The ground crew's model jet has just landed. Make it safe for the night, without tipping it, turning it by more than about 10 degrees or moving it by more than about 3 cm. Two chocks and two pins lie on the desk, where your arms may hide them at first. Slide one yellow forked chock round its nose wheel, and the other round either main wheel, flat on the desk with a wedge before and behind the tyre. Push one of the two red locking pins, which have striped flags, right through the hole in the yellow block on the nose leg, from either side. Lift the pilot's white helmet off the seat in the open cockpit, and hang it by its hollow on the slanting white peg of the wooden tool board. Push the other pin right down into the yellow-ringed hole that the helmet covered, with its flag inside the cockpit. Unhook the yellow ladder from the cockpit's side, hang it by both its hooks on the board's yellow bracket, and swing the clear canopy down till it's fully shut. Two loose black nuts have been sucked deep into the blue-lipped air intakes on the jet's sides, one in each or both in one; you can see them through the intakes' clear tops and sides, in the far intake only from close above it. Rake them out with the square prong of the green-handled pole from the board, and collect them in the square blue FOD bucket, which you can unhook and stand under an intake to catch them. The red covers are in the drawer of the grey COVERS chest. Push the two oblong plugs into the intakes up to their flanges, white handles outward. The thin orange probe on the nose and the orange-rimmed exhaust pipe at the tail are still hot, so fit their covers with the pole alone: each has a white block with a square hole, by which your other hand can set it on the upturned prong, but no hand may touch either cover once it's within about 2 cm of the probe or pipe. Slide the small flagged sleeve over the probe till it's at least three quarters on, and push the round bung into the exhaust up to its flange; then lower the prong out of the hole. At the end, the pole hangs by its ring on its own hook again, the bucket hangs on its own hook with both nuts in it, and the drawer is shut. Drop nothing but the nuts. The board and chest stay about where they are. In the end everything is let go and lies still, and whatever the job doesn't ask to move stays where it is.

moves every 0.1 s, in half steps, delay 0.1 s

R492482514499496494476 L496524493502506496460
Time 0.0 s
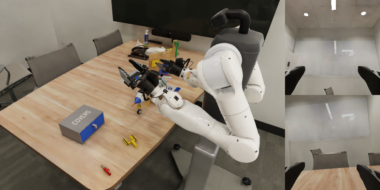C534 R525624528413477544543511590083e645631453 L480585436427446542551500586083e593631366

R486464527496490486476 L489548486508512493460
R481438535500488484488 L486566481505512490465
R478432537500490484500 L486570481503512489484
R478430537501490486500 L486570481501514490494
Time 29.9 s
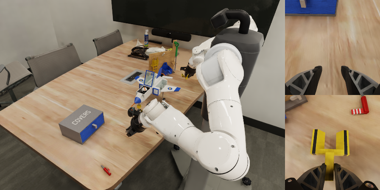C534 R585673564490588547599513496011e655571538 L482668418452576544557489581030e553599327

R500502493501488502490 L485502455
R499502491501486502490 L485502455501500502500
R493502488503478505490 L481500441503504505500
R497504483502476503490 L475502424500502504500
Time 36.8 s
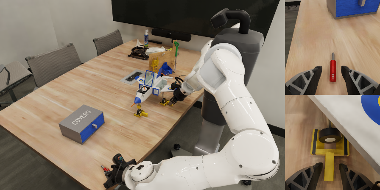C534 R546684493457585531558500582028e612608538 L465675368441558557570500572030e569594324

R495500503
R495500503
R495500503
R495500503
R495500503
R495500503
R495500503
R495500503
R495500503
R495500503
R495500503
R495500503
R495500503
R495500503
R495500503
R495500503
R511496498501492502500
R527492495501484502500
R537492503501488502500
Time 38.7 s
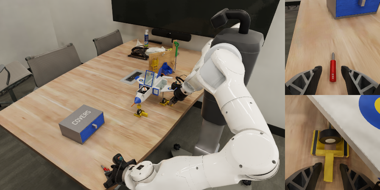C534 R547683494454584530555500584030e614607539 L465675368441558557570500572030e569594324

R534492514503496505500
R532494522503500505500
R531496524503502505500
R536492539507506508500
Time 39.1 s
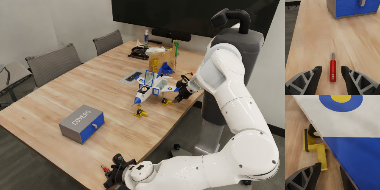C534 R553681498450581531552500585030e623602541 L465675368441558557570500572030e569594324

R543490548507508508500
R547490554504510507500
R544488553503510505500e569456498
R542488554503510505500e565456496
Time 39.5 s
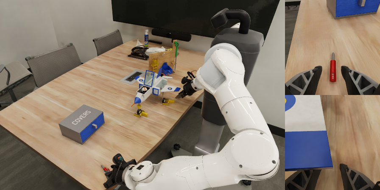C534 R561678509447576538557499582030e633594543 L465675368441558557570500572030e569594324

R539486556503510505500
R538486559503510505500
R535484558501510506500
R522492533501506502500
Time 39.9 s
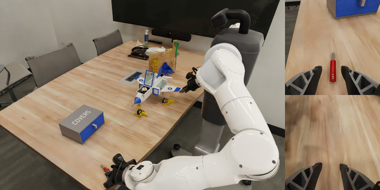C534 R568676519447573543563500578030e644585542 L465675368441558557570500572030e569594324

R524490535501506502500
R528486551500510504500
R534484564502512503500
R517490539501506502500
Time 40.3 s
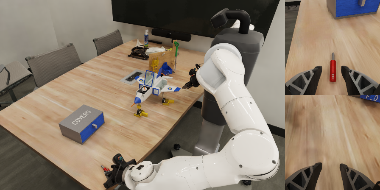C534 R574673530448571547568502573030e651575540 L465675368441558557570500572030e569594324

R516488542501508502500
R523484554499510503500
R530482568500512504500
R517488543501508502500
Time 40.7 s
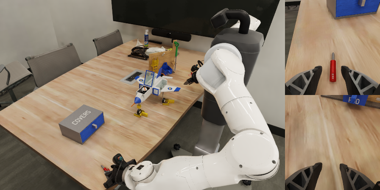C534 R579671540450571549573504569030e656567537 L465675368441558557570500572030e569594324

R517490543501508502500
R522486555499510503500
R529482571501514502500
R514488543500508500500
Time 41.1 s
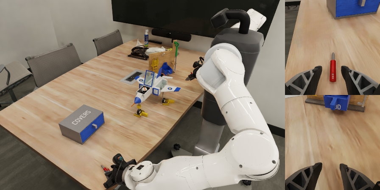C534 R583669548452571552577505564030e659561534 L465675368441558557570500572030e569594324

R514490543500508500500e500478496
R522490555498512501500e500474493
R533488569499514498500
R518492541499508498500
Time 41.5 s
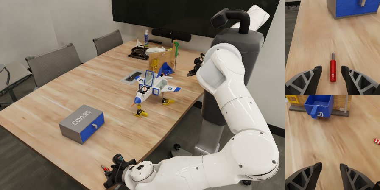C534 R589667560457572555583506556030e661556531 L465675368441558557570500572030e569594324

R515492545500510500500
R523494556496514500500
R529490571497518499500
R515492545500510500500
